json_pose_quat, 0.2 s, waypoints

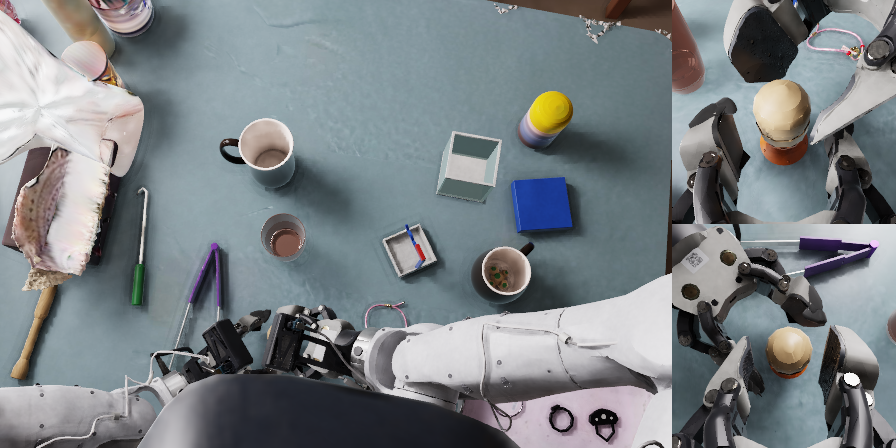R 242 84 76, 7 83 -56, 100 -9 0, 55. L 240 88 44, 65 -70 -29, -73 -68 0, 65. Camera 189 -6 1039, 23 4 -97, 17 -99 0
{"right": {"position": [0.242, 0.084, 0.076], "rotation": [0.318, -0.650, -0.597, -0.347], "gripper": 0.055}, "left": {"position": [0.240, 0.088, 0.044], "rotation": [0.239, 0.736, -0.320, 0.547], "gripper": 0.065}}

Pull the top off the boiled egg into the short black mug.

{"right": {"position": [0.242, 0.085, 0.075], "rotation": [0.319, -0.651, -0.595, -0.347], "gripper": 0.054}, "left": {"position": [0.242, 0.087, 0.043], "rotation": [0.238, 0.737, -0.319, 0.546], "gripper": 0.066}}
